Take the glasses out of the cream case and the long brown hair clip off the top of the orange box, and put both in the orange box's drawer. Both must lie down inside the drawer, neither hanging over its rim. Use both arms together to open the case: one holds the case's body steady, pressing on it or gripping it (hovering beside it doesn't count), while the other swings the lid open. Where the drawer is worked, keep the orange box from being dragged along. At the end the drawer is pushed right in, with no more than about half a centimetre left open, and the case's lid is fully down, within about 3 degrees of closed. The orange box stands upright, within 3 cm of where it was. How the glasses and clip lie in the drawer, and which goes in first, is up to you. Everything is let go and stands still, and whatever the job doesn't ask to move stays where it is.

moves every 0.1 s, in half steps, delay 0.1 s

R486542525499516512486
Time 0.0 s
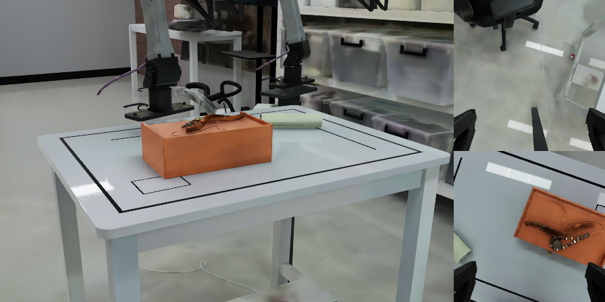C517 R500516539533590471432502427090 L621516670534589469433500426090

R472584549500530525486
R458616570495544532478
R452614567484554534485
R450614543469560530479
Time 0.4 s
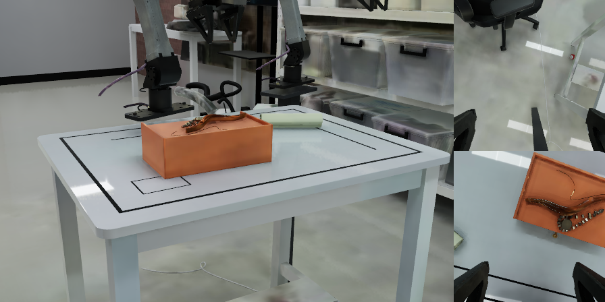C517 R497531550518594472427494432066 L621516670534589469433500426090

R449616523458564527486
R454620486447562519478
R459618458437558513485
R471614429438548504486
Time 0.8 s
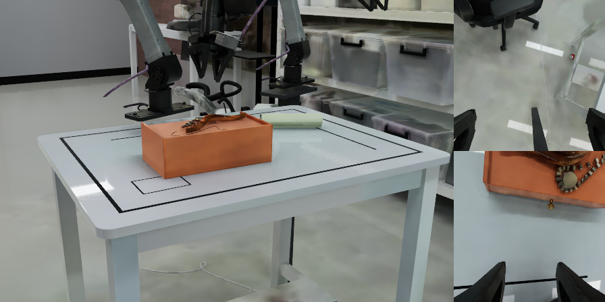C517 R489555558491590458418469452038 L621516670534589469433500426090

R484610415442536497493
R500562428456522490500
R514516445466512487500
R523482463475506486500
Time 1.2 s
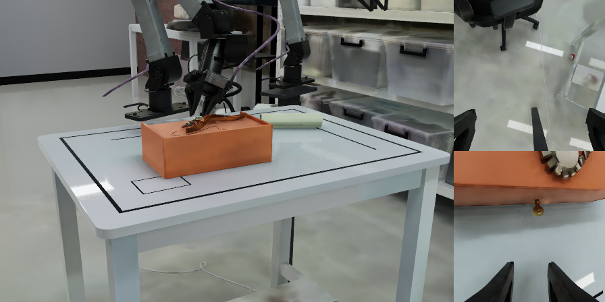C517 R484574551479580443414457472028 L621516670534589469433500426090

R510482476483504493500
R500488487488504499500
R494490492492504502500
R494492494495502503500
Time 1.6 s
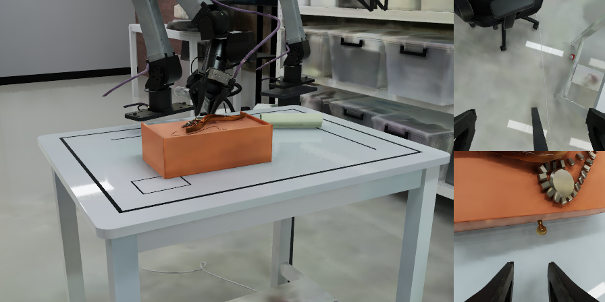C517 R486572548482576438412460476028 L621516670534589469433500426090

R494494497
R496496500
R496498500
hold
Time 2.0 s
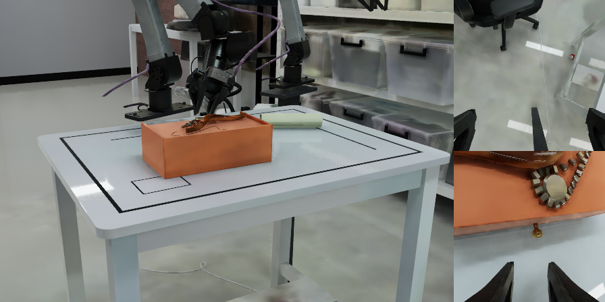C517 R486572547482575436412459477028 L621516670534589469433500426090

hold
R496512488
R491524475
R487536468
R490542469
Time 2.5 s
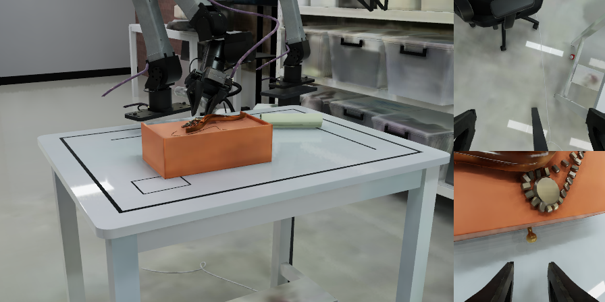C517 R484573544480574436411459480028 L621516670534589469433500426090

R498542471503492501500
R505538472504490498500
R510536476503490496500
R511532478504490495500
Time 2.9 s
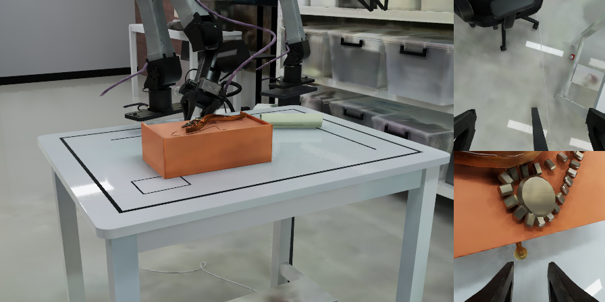C517 R480578539477574436412456482028 L621516670534589469433500426090

R512528484504490495500
R512526489504492495500
R507522496504492495500
R507518501505494497500
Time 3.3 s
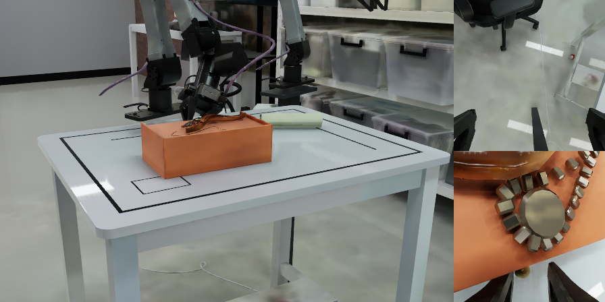C517 R481580537478574436412457481028 L621516670534589469433500426090

R509514504505494497500
R511512503505494497500
R509512504505494497500
R509512504505494497500
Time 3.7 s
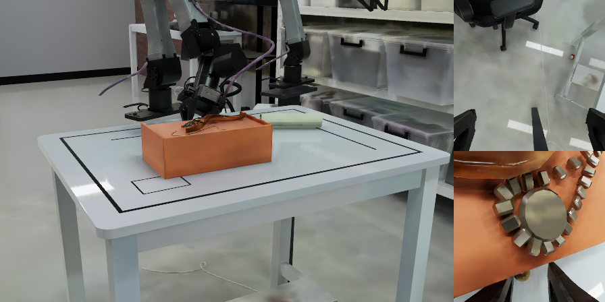C517 R480581536479574436412457480028 L621516670534589469433500426090

R507512505504496498500
R505510504
R502508504
hold
